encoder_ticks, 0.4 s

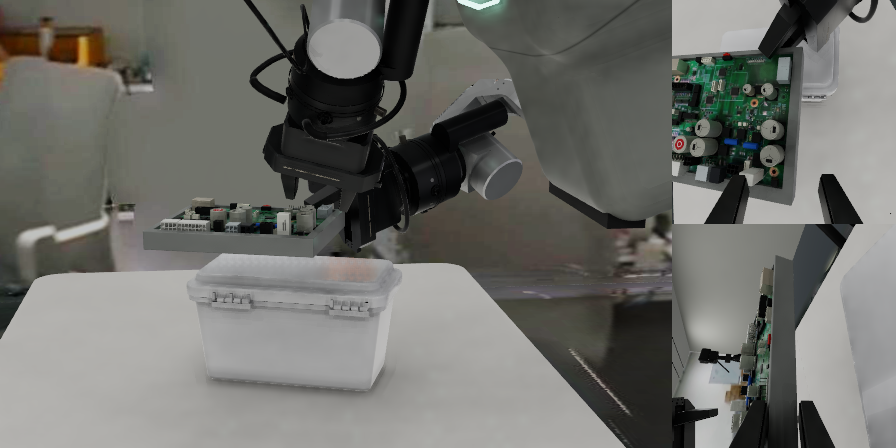R joints 40 -37 4 -108 10 -37 17, 174 -289 219, 86 44 -26, -11 -32 -94, 23. L joints -133 22 -118 -124 16 29 9, 188 -143 271, 1 -68 -74, -95 21 -21, 49. Camera 289 1011 492, -10 -97 -21, -99 10 0
2508,1628,2092,817,2167,1624,2236,23,538,2295,705,638,2230,2378,2147,49

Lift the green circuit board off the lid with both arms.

2508,1628,2092,817,2167,1624,2236,0,529,2231,717,692,2306,2390,2217,50
